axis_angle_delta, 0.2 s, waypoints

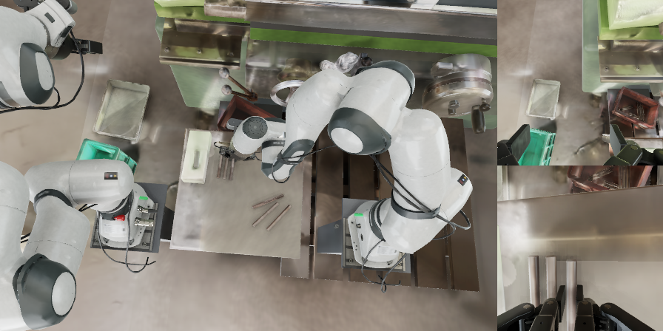R 209 78 16, 1 21 -98, -5 -98 -21, 17. L 352 480 463, 48 0 -88, 0 -100 0, 89. Camera -140 7 1242, 26 1 -97, 8 -100 1

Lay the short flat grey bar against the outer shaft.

right position: 0.0 -0.1 0.1; rotation: -0.53 -0.83 0.18 0.4; gripper: 1.7
